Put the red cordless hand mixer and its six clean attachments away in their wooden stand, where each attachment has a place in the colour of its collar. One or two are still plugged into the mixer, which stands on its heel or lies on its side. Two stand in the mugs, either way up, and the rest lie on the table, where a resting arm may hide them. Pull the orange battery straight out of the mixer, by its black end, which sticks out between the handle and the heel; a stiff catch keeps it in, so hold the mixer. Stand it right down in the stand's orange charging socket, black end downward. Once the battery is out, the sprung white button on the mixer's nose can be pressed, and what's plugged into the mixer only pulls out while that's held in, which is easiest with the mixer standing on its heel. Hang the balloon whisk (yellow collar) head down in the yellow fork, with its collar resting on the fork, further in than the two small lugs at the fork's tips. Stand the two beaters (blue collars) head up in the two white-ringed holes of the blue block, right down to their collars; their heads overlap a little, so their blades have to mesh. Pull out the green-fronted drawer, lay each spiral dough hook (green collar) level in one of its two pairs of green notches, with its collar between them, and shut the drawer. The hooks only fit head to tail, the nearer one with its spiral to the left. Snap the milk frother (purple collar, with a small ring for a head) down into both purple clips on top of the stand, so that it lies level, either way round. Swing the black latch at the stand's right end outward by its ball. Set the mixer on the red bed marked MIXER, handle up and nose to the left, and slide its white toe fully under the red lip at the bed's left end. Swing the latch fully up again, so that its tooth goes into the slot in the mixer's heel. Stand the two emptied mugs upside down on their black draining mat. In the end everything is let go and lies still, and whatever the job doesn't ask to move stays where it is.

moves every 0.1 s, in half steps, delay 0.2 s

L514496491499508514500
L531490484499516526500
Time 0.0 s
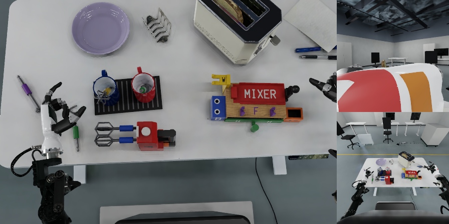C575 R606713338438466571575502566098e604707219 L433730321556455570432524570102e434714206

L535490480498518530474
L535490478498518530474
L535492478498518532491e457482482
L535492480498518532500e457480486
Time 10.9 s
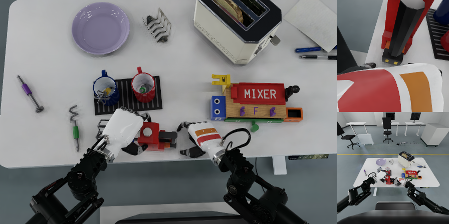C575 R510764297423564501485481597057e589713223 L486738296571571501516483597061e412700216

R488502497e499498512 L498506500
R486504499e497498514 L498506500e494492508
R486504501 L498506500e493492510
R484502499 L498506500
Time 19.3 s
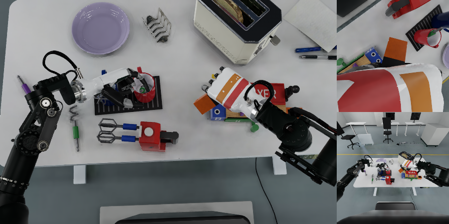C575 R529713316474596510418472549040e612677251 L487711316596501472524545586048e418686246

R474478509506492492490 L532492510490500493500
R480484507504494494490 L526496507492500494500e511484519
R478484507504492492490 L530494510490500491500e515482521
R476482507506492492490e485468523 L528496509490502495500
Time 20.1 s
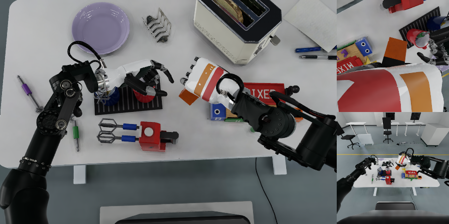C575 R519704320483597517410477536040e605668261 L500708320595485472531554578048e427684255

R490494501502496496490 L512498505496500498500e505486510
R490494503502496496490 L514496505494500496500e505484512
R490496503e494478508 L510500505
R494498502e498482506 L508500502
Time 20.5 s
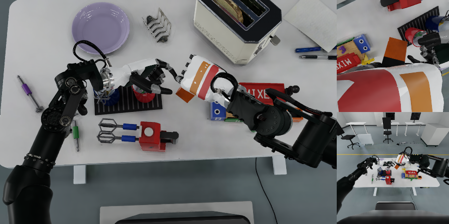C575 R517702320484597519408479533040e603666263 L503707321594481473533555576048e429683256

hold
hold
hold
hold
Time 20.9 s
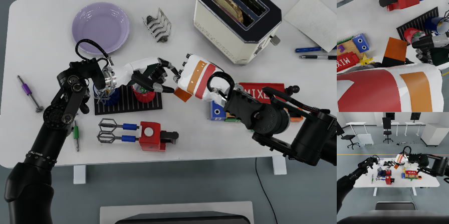C575 R516701321485597519408479532040e602664264 L505706322594481473533556576048e430682257

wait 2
L514496497504500502500
L524494493508500504500
L527492489508500504500
L518498491506500504500
L514498493
L510500495
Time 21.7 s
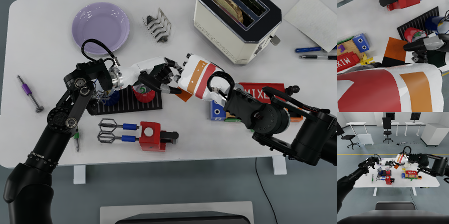C575 R516701321485597519408479532040e602664264 L510705321595485472531553579048e430682257

L512500495
L514500495
L514498493
L510498493
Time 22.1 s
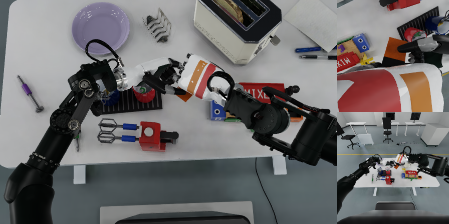C575 R516701321485597519408479532040e602664264 L512704320595486472531553579048e430682257

L504502496502500500463
L502502498500500500463
L500500496500500500489
L500500498500500500490
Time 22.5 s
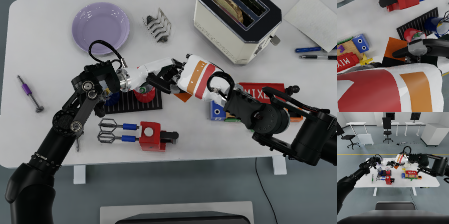C575 R515701320485597519408479532040e602664264 L513704320595486473530552580024e431683257

L500500498500502500490
hold
hold
hold
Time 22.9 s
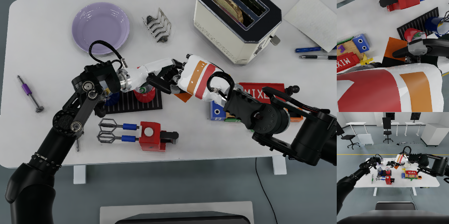C575 R515701320485597519408479532040e602664264 L513704320595486473530552580024e431683257

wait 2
R502500502500500500517
R502500502500500500517
R502500502500500500509
R494500494500498500505
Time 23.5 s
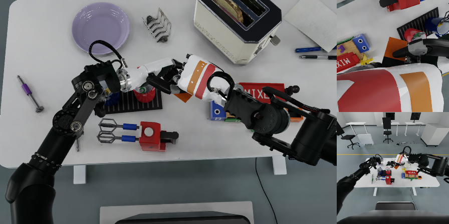C575 R516701321485597519408479533043e602664264 L513704319595486472531552579024e431683257

R496500494
R496500496
R500482500
R504460500
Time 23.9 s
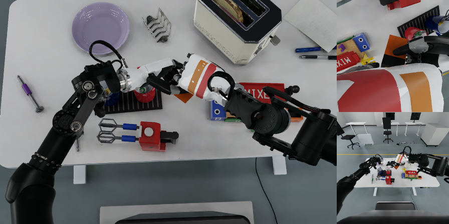C575 R516701321485597520408480532047e602664264 L513704319595486472531552579024e431683257

R508448506
R506448506
R504468504
R502488502
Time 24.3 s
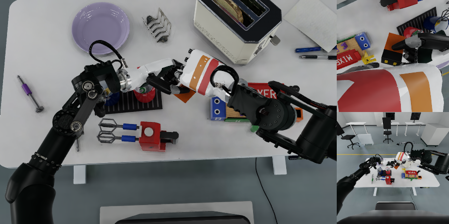C575 R517694321485597519407480532047e603661264 L513704319595486472531552579024e431683257

hold
hold
R494488496498494506500 L492492492486494491490
R488476491495486512500 L485484481475490483490
R494482500498492508500 L481484479471490480490
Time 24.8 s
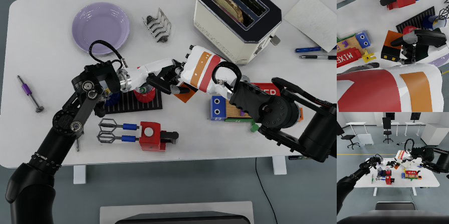C575 R516691321484597518407479531047e603659264 L513704319595484473531554579024e430683256

R500494504 L481482479469490480490
L481482479469490480490
L483486481471490480490e465500478
L483486481471488480490e463492480
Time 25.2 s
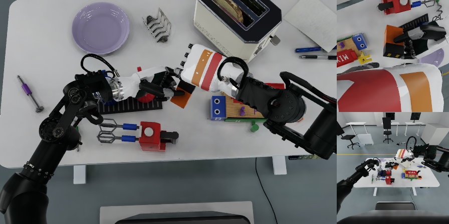C575 R515689320479597516407476527047e604658264 L510700315593466486534565568024e425686252

L483492479471490484490
L487492479471492482490
L487490485469490480490
L485490487469490480490e471492482
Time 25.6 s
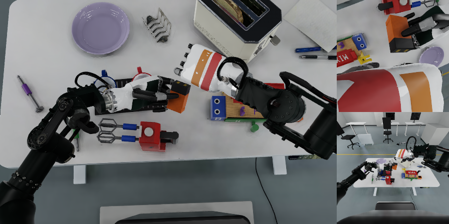C575 R515689320479597516407476527047e604658264 L506696311587451504540574554024e418686247

L487490487471490480490e469484484
L489498489471490482490
L491496489471490480490
L490498491471490480490
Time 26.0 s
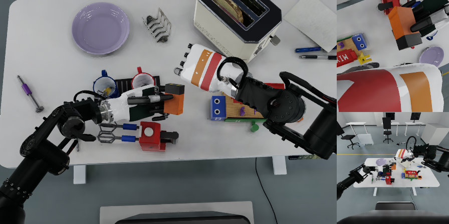C575 R515689320479597516407476527047e604658264 L503693309577441524547578540024e414686242

L492496494471490480490e483492489
L492500498469490480490e482486493
L494504498471492482490
R488498493496490508500 L496502500471492480490
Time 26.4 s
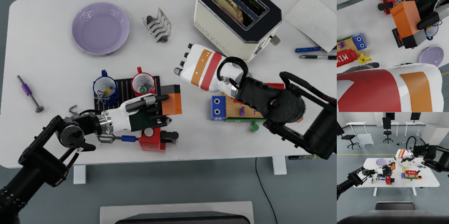C575 R515689320479597516407475527047e604658264 L501693309567438541555578528024e411687239

R477496487493480514500 L496504502469490480490
R477498487491478516500 L498504504471490478490
R479498487491480518500 L500506506471490478490e500506494
R477498487491480518500 L499508510469490480490e502504498
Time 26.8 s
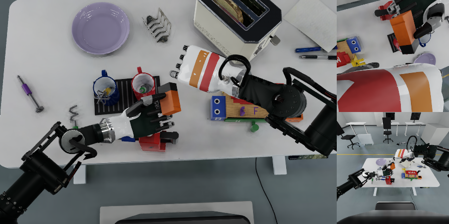C575 R511688318470595509407469517047e604659264 L500694310553441561566574514024e411688237

R475500485491478518500 L501510510471492482490
R484502491495488510500 L501510512471490478490
R498504500 L501510512471490478490
L501512514471490480490
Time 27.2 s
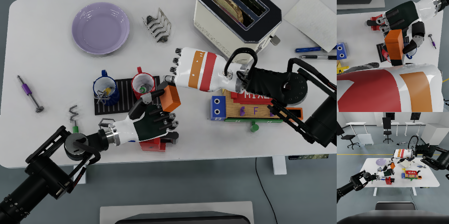C575 R507687315459591500409459507047e603661264 L500695312541449576574567505024e412690236

L501512516471490480490
L503512514473490481490
L503510514477492483490
L503508510481494485490
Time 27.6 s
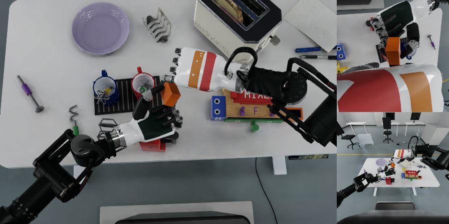C575 R507687315459591500409459507048e603661264 L500698316528462588583556497024e415694234

L499508512485494489490
Re502488500 L499508510485494489490
Re504486500 L499506510485494489490
R502498502502500500496 L501506510487494489490
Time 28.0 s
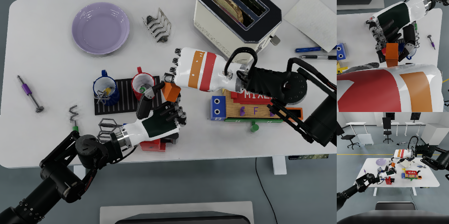C575 R506687315459591499409459507048e603661264 L500700318521473594588547494024e417697234

L502502506492496492490
hold
hold
hold
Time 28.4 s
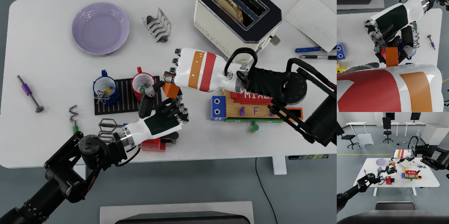C575 R507687315459591500409459506048e603660264 L501702320517479596591542494024e419699233

hold
hold
hold
R496514500498500496500
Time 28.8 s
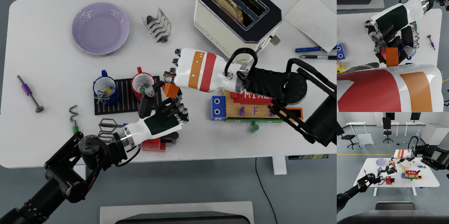C575 R506687315459591500409459506048e603660264 L501702320516479596591541494024e419699233

R492526500496500494500
R492522500
R492518500
R492520502500500498500
R494520500
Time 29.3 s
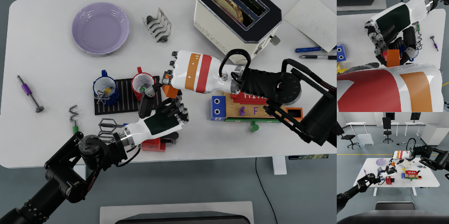C575 R505691315461592499408461507048e602660265 L501702320516479596591541494024e419699233

R496512500
R496512500
R494514500
R492516500
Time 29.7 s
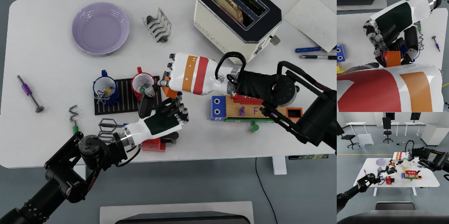C575 R504694315462592499408462507048e601661265 L501702320516479596591541494024e419699233

R494514500
R496508500498500498463
R498504500498502498463
R500502500500500500489
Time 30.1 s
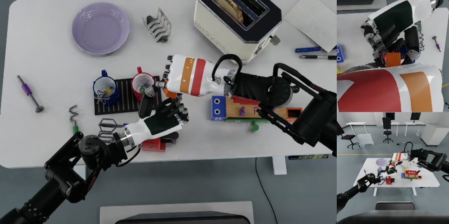C575 R503696315462593498408462507024e600663265 L501702320516479596591541493024e419699233

R500502500500500500490
R500502498500500500490
hold
hold
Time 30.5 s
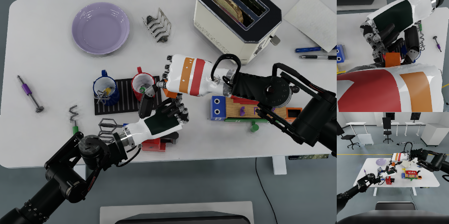C575 R503696315462593499408462507024e600663265 L501702320516479596591541494024e419699233

hold
hold
L500500500500500502524
L500500500500500502524
L500498500500500500514
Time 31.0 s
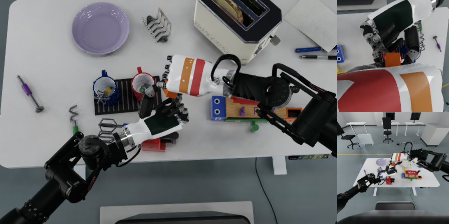C575 R503696315462593499408462507024e600663265 L501702320516479596591541494026e419699233

L502498498500500500505
hold
hold
hold
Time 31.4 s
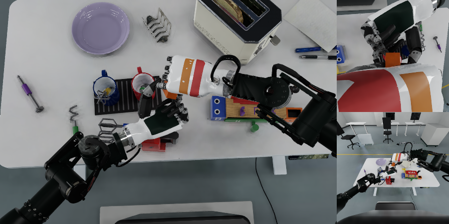C575 R503696315462593498408463507024e600663265 L501701320516479596591542494038e419699233

L497510488
L493516476
L493520474
L499514484
L499512488
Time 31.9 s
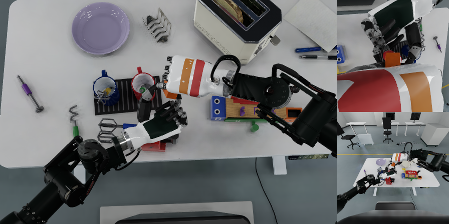C575 R503696315462593498408463507024e600663265 L500703317516479596591542494038e418699231

L497510486
L497512484
L499512486
L499512486
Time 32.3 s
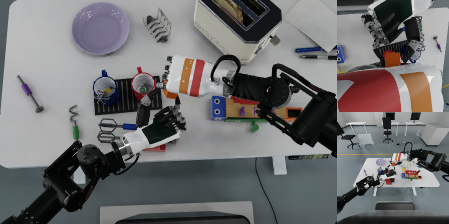C575 R503696315462593498408463507024e600663265 L499705314516479596591542494038e417700229

L497510486
L499508488
L500506494
L500504498
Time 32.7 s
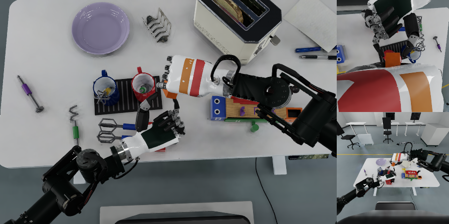C575 R503696315462593498408462507024e600663265 L499706312516479596591542494038e416700227

hold
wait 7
R528508501494510502490 L488496491506502508500
R558516503486520505490 L477490485511502517500
R560522499486520505490 L479490487509502516500
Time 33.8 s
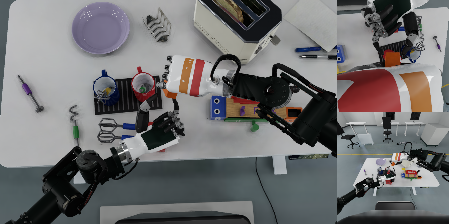C575 R504696315462592498408462509024e601663265 L498707312517479596590543494038e415699226

R560522499486520503490 L478488493511502519500
R564522497484522505490 L474484497515502521500
R560520499488520505490 L476484499513502519500
R558524497486520503490 L476484499513502521500
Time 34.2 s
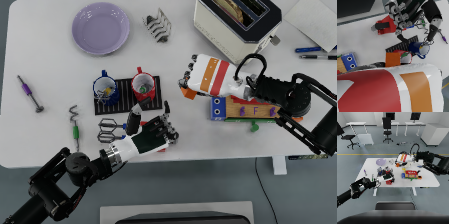C575 R516700316458590495412460526024e609665259 L493705309521474594583555497038e410695225

R564524499484522505490 L474484501515502523500
R558522499486520503490 L476484501515502519500
R558524499488520503490 L476486501515502519500
R562524497486522505490 L474486501515502523500
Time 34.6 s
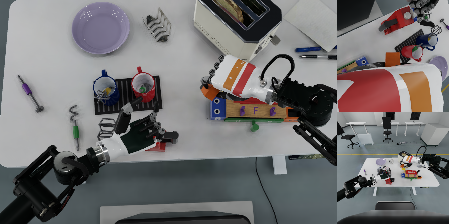C575 R529704316454588493419461544024e617666252 L488703309527469591574568501038e404689225

R560524497486520505490 L478488501513502521500
R558524497486520505490 L478488499513502521500
R562528499486522505490 L476490499515504523500
R558526499488520503490 L476490499513504519500
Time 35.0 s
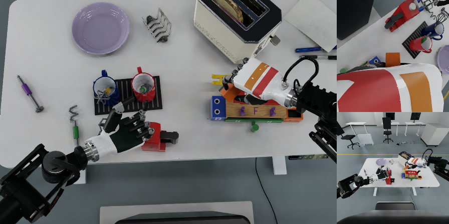C575 R543708317448585492430463561024e623666244 L482702308535464587561579508038e400683224

R560528499486520505490 L478490499513502519500
R564530499486522505490 L476492499515502523500
R560530499486520503490 L478492499513502521500
R558528499486520505490e509508474 L478492499513502519500
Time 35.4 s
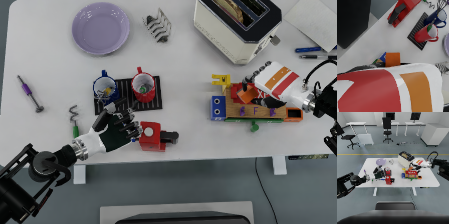C575 R554713317445583493440466573024e626665239 L477701308541462583549586514038e397678223

R562532499486522505490e509508474 L476494499515502521500e491484489
R560534497486520505490 L476494499513502521500
R560532499486520505490 L476494499513502521500
R562534499486522505490 L476492499515502521500
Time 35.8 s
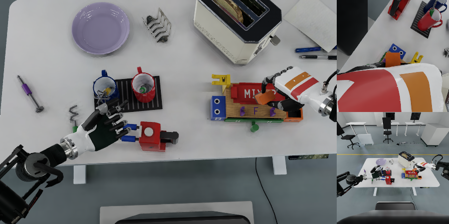C575 R568720317440580494455473585024e628666233 L471700308550462578534591523038e394673221

R560534499486520505490 L478492499513502519500
R558534499486520505490 L478494499513502521500
R560534499486522505490 L476494499515504521500
R560536497486520505490 L478494499513504521500
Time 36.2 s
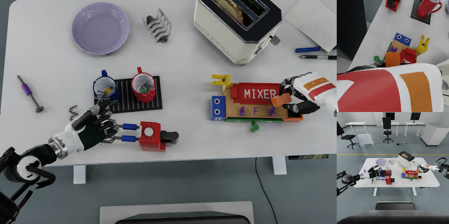C575 R581726318436577495470480593024e629666231 L466700307557463573519593532038e392668219

R560536497486520505490 L476496499513502521500
R558538499486522505490 L478496499515502521500
R554538499486520505490 L478496499513502521500
R556538497486520505490 L478498497513502521500
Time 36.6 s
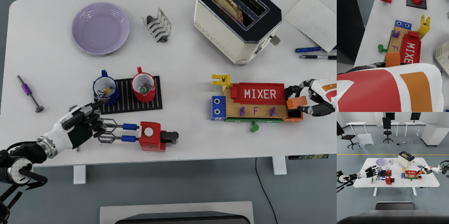C575 R594733318433574499486489598024e630667230 L460699307564465568505591541038e391664217

R556538497486520505490 L476496499515502521500
R554540497484520505490 L478498497513502519500
R528524497490512505490 L472500497515502523500
R504506500 L466502496519504529500
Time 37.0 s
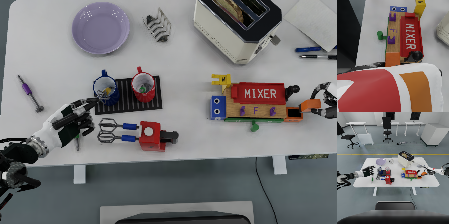C575 R607740318431572502501499600024e629669231 L455699307570469564492586550038e390659215

R494500500 L464502496518504531500
R494500500 L464504496518502531500
R494500498 L464504496518502531500
R494502498 L464504496518504531500
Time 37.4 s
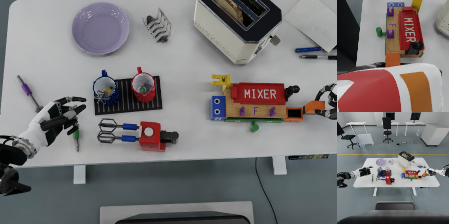C575 R608741318430571502503500600024e628670231 L448699306577476559477576561038e389655212

L464504496518504531500
L462508498519502529500
L462508498519502529500
L462510496518502531500
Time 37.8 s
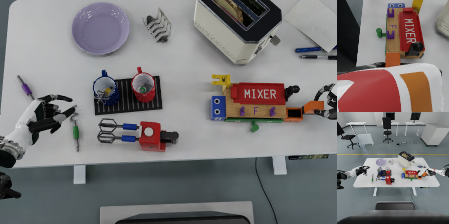C575 R607741318430571502503500600024e628670231 L441700305583487554463559572039e389651210

L462510496520502531500
L462510496518502531500
L460512498518502531500
L460512498518502531500
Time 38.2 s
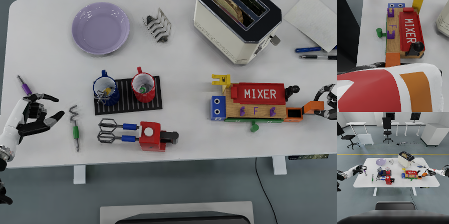C575 R607741318430571502503500600024e628670231 L433702305586500551453538580039e389649208

L464516496517502529500
L470514496517502525500
L478512497511502517500
L484512499507500512500
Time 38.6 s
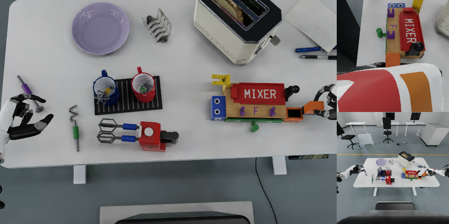C575 R607741318430571502503500600024e628670231 L425705304586512550448515584039e389648207

L486512499507500510500
L490512499506502508500
L490510499506500508500
L490508499506500508500
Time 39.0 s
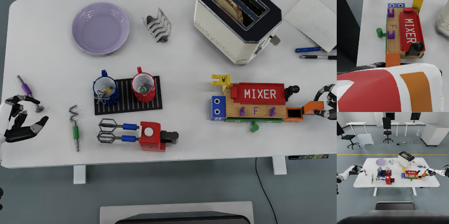C575 R607741318430571502503500600024e628670231 L422707304585518550448504585039e389650207

L492510500506502508500
L492508500506500506500e500516492
L496504500e500514492
hold
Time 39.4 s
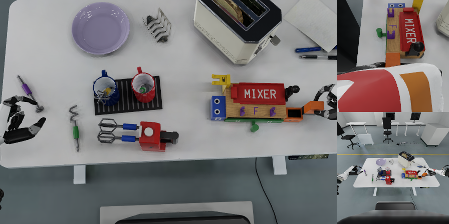C575 R607741318430571502503500600024e628670231 L419709304584521551449497586039e389651207

hold
hold
hold
R486506497513500511490
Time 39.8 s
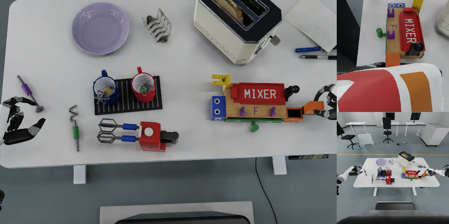C575 R607741318430571502503500600024e628671230 L419710304583521551448497586039e389652206

R472510495525500523490
R473522487523502525490
R477524489521504523490
R486528493511502513490
R498532496
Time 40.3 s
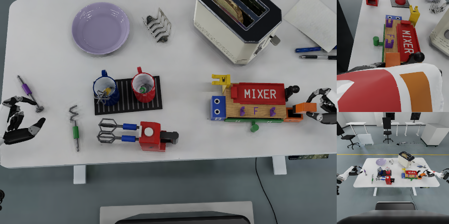C575 R602743317419558512504484599024e628675228 L419709304583521551448497586039e389653206

R506522496
R510514493
R510510495494500494490
R504508500487500487490
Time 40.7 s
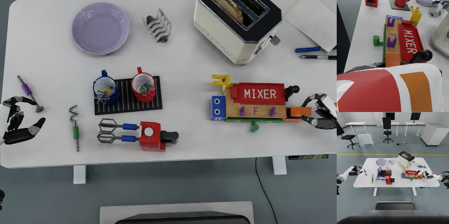C575 R601748316417554514505482598024e626680227 L419709304583521551448497586039e389653206

R496506506483500481490
R491504510483500481490
R491502512483500481490
R491502512483498481490
